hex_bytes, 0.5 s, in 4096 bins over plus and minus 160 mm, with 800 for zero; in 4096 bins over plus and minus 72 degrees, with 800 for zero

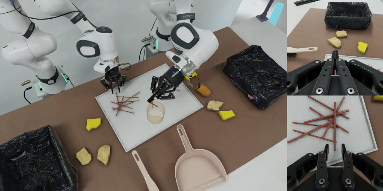R -148 915 589, 8 94 -33, -97 0 -23, 33. L 32 706 408, -69 51 -51, -60 -1 80, 2. Camera 961, 0 85 52, 100 0 0

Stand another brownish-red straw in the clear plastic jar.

7AC80D8D68008008009F95F47FF8A17FF84A816FFC
